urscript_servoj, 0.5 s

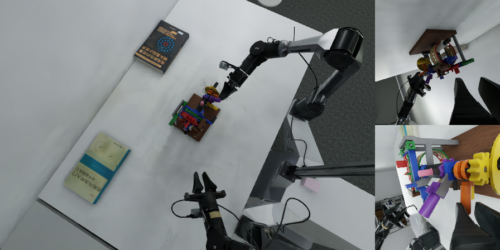R joints 0 104 -55 75 59 -34, 354 -118 123, 19 82 -54, -15 -52 -84, 20. L joints 25 72 -28 -79 59 -37, 281 217 177, 60 -65 -47, 80 49 36, 27. Camera 321 237 876, 13 -22 -97, -87 -49 0
servoj([0.0028, 1.8138, -0.9676, 1.3064, 1.0254, -0.5897]) # right
rq_move(202) # right
servoj([0.4368, 1.2492, -0.4858, -1.3749, 1.0232, -0.6536]) # left
rq_move(183) # left

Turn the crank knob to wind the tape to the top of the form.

servoj([-0.1362, 1.7338, -0.9849, 1.1822, 1.1564, -0.5099]) # right
rq_move(203) # right
rq_move(184) # left
